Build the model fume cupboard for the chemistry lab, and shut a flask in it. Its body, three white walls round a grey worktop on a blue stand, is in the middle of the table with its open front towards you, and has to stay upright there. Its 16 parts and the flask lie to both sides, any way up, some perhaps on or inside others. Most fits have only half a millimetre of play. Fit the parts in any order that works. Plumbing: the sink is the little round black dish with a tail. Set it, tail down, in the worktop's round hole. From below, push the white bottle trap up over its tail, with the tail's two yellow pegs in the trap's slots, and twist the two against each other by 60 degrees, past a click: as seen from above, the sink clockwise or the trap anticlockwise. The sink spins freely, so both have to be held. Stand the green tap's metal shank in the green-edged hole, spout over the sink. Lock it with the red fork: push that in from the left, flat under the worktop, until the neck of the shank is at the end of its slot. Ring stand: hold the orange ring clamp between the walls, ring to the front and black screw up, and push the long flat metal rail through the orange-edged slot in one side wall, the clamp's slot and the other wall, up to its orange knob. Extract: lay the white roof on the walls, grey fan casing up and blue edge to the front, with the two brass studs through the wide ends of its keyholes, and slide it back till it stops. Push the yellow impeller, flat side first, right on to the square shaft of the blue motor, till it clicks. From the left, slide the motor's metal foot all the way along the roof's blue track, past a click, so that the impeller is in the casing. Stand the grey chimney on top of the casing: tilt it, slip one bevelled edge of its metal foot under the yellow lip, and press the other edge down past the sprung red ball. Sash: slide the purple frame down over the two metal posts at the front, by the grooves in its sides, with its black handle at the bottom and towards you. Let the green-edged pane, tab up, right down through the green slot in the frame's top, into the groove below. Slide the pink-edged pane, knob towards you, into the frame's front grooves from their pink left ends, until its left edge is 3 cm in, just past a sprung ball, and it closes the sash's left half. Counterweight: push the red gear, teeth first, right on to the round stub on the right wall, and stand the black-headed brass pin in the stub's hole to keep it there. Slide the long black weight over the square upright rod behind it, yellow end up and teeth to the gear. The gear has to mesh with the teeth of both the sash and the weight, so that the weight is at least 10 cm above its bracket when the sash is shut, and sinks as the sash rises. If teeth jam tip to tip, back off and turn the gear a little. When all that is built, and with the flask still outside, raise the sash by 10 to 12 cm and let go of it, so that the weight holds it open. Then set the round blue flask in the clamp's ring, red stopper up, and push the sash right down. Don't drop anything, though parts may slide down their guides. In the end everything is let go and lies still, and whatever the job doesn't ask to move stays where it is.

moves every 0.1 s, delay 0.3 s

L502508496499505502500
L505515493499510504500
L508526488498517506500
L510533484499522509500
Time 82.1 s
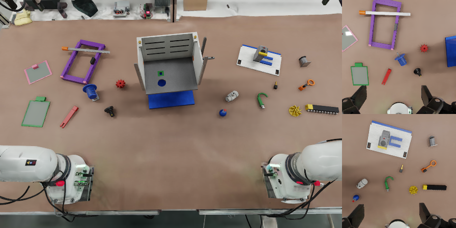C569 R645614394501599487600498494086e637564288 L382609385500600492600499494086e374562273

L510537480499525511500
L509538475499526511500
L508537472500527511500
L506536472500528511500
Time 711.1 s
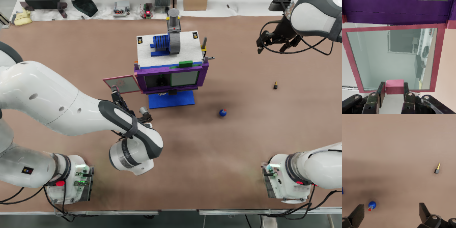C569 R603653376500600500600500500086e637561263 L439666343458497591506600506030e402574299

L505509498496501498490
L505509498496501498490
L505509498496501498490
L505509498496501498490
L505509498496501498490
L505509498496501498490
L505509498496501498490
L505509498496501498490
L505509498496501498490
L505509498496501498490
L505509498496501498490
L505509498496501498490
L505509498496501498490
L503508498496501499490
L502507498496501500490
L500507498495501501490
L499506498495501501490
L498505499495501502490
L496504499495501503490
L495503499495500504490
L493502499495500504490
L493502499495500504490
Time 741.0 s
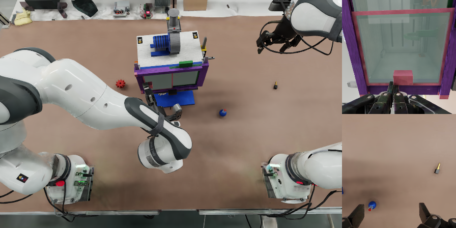C569 R603653376500600500600500500086e637561263 L471661347465497593499600503001e415585304

L506514500496502499500
L506514500496502499500
L506514500496502499500
L506514500496502499500
L506514500496502499500
L506514500496502499500
L506514500496502499500
L501514498496502499500
L496514496496502499500
L496514488496502499500
L495514481496502499500
L496514466496502499500
L495510454
L493502453
L491495457
L477495475500495496514
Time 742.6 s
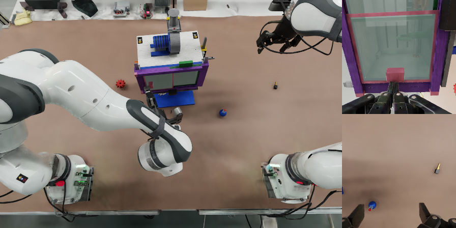C569 R603653376500600500600500500086e637561263 L473665343467500594499600499001e416586305

L464497491498491493507
L450500505496488490517
L442501512495487488505
L438502515494488487511
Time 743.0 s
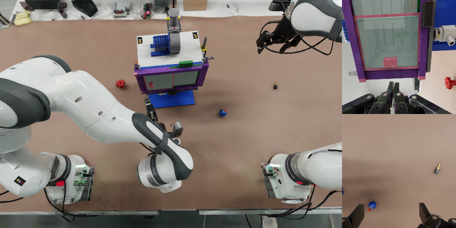C569 R603653376500600500600500500086e637561263 L472668331467503594500600497014e419587304

L435501514495489487514
L434498513496490488513
L433496511497490489512
L446492507500493492500
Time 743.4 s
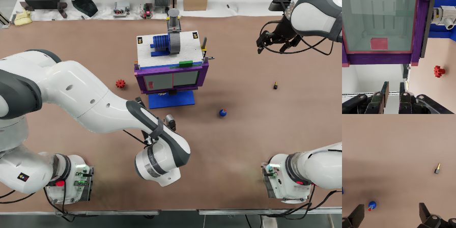C569 R603653376500600500600500500086e637561263 L460673335456516588511599488019e412585308

L445493506501493492512
L443495506501492492512
L437499506499491491511e447471477
L445497506501492494500e456476478
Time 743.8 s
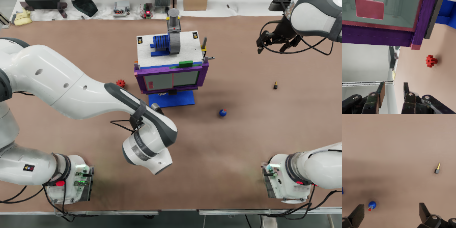C569 R603653376500600500600500500086e637561263 L449675338451526583522596482032e400580310

L442501507500491494512
L441506505499490494512
L438509503498489492511
L447509499498491494500
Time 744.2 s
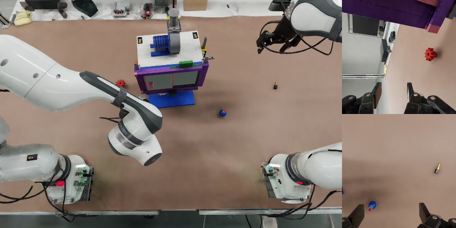C569 R603653376500600500600500500086e637561263 L437676342448536577533592479044e385576310

L447514499496490492509
L447517499494490491509
L444518501494490490509
L442520506492488487506
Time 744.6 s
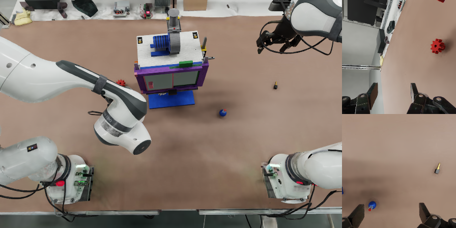C569 R603653376500600500600500500086e637561263 L424676346444542571541589480056e371576312

L442521508491487485506
L454519504492490487506
L463518504491490486506
L470518504490489486506e439527486
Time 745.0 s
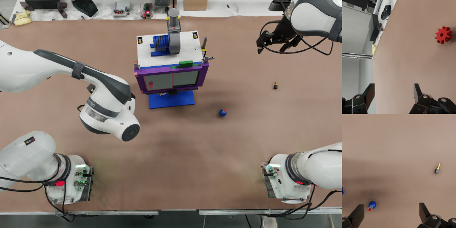C569 R603653376500600500600500500086e637561263 L411680350441553561553583480070e353582315

L478516507489488485508
L483514510489487484500
L488512514488486484500
L492513515488485484500
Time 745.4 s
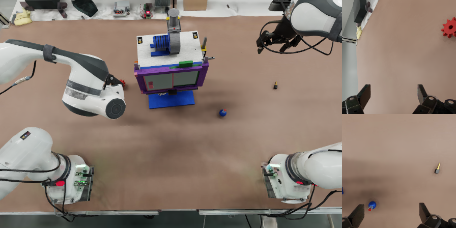C569 R603653376500600500600500500086e637561263 L403684353442566548566572480076e335590315

L496515515487485484500
L499516513486485484500
L504517512485484483500
L508518511484484483500
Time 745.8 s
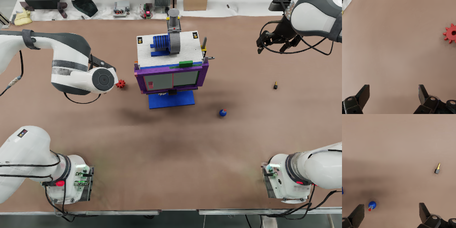C569 R603653376500600500600500500086e637561263 L400687360450580533581557484079e324598313

L515520513484484483500
L521522515484484483500
L528523516485485484500
L534523517486485484500e513518525
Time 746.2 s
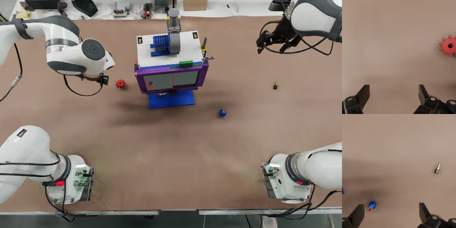C569 R603653376500600500600500500086e637561263 L401694369463592512592538493079e320607316

L530516510489489488500e514512520
L531514511489489488500
L530512511489488489500
L527509510490489490500
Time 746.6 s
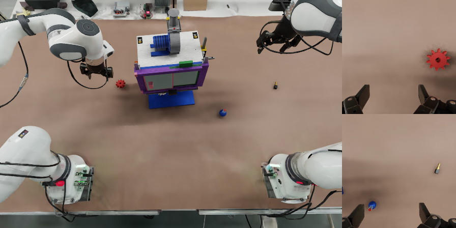C569 R603653376500600500600500500086e637561263 L408703377479598496598521503079e320615321

L526508510491489490500
L525506508492490491500
L524503505493491491500
L521500503493491492500
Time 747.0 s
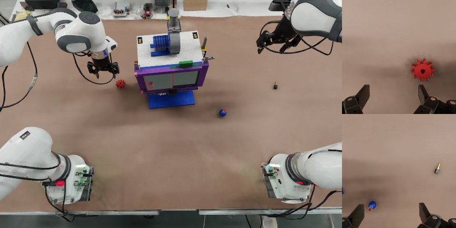C569 R603653376500600500600500500086e637561263 L413708382489598487599513510079e323621326

L518497501494492494500
L516495500495493495500
L515493500496494496500
L515492499497495496500
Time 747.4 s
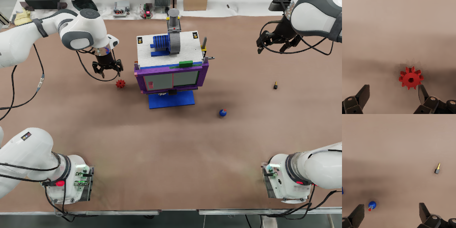C569 R603653376500600500600500500086e637561263 L418713386498598480599505516079e325627329

L514492499497495497500
L514492498497495497500
L512491497497495497500
L511489496498496498500
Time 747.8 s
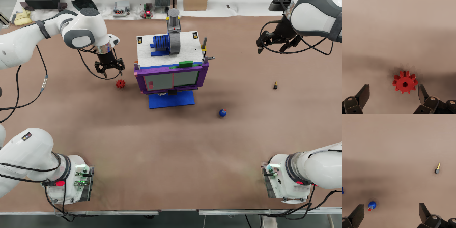C569 R603653376500600500600500500086e637561263 L420715389503597477598502520079e326630331

L509487495498497498500
L508486494499497499500
L508486493499497499500
L507486493
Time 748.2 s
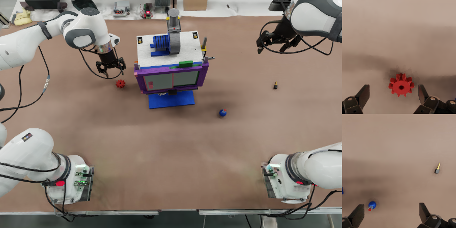C569 R603653376500600500600500500086e637561263 L422716390505597475598500522079e326632332

L505487494
L502489496
L499493497
L496497498
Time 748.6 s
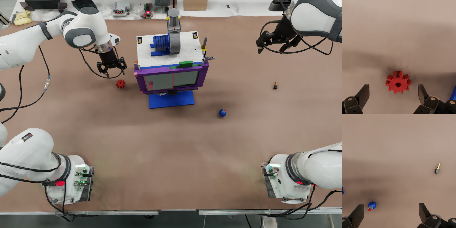C569 R603653376500600500600500500086e637561263 L423715389508596474597499524079e327632332

L494499498501501503500
L494500498
L494500498
L495501499
